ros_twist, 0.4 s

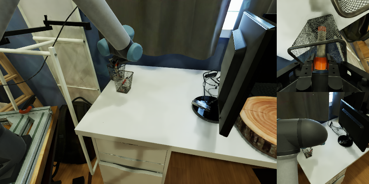R 423 576 104, -18 56 -81, -94 -35 -4, 23. Camera 320 -319 480, 23 80 -56, 96 -28 1

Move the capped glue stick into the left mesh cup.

twist: {linear: {x: 0.001, y: -0.001, z: 0.003}, angular: {x: 0.01, y: 0.00, z: 0.00}}
gripper: {position: 0.038}
